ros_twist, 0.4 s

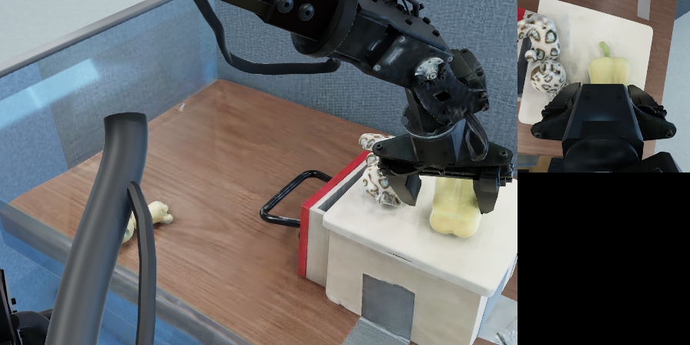R 315 -149 139, 45 -8 -89, 22 -95 20, 53. Camera -100 -286 449, 64 51 -58, 62 -78 0

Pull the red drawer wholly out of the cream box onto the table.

twist: {linear: {x: -0.002, y: 0.124, z: 0.051}, angular: {x: 0.01, y: 0.19, z: -0.13}}
gripper: {position: 0.036}
